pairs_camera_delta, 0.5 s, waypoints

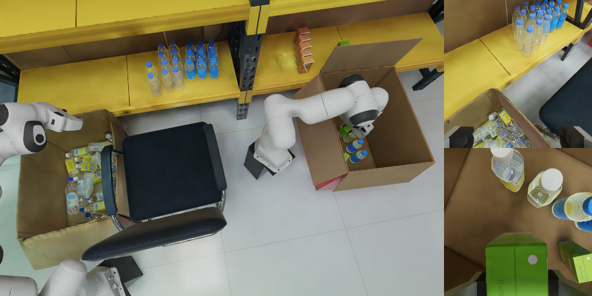R 796 -124 1623, -13 35 93, 60 77 -21, 40. L -644 -138 1092, 24 -12 96, 88 44 -17, 73. Camera 1734, 0 -34 -94

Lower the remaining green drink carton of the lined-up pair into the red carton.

R: position x=+18 y=+59 z=+93 rotation rx=-1.1 ry=+1.3 rz=+3.6 grip=-40 | L: rotation rx=+0.0 ry=-0.1 rz=+0.1 grip=+1
